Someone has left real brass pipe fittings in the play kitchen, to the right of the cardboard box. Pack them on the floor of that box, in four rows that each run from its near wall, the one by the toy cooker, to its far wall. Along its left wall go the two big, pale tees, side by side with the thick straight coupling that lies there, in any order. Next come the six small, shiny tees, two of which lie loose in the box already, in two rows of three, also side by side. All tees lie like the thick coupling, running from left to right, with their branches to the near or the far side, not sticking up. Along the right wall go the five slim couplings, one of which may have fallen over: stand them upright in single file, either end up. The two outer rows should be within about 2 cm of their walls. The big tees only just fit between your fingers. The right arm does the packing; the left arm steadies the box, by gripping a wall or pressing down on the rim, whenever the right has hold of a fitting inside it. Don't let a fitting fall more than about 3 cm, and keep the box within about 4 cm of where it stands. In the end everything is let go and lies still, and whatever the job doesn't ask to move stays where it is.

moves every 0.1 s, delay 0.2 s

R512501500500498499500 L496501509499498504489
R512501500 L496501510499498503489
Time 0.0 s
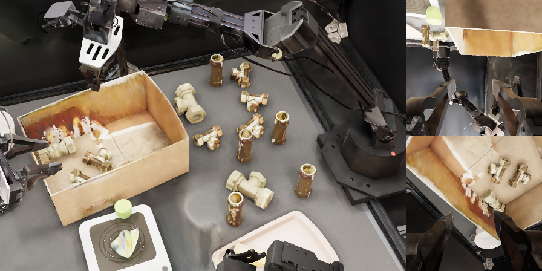C551 R444707454475597501483497402052 L430710409579531552445501583052

R509493501 L496498510499501502493
R516488500501499502500 L499494511501501500500
R514488501 L500490513503502501500
R509488502501500503500 L498492513503504502500
R503489502 L497496510502505504500
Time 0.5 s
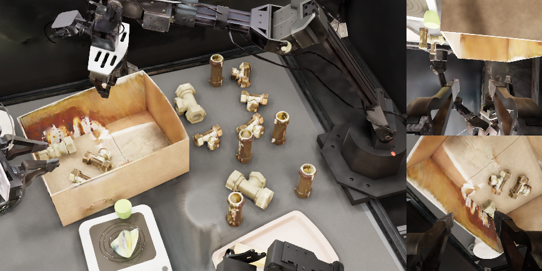C551 R450711453479598501485497401052 L429711411577534553442504581041

R527492501502492499492 L492497522500506509500
R527491501502492499492 L489501525499505511500
R543491500502487498495 L480504541496505517500
R559497501503481495500 L473506554493505521500
R573500501504477493500 L469505562492505521500
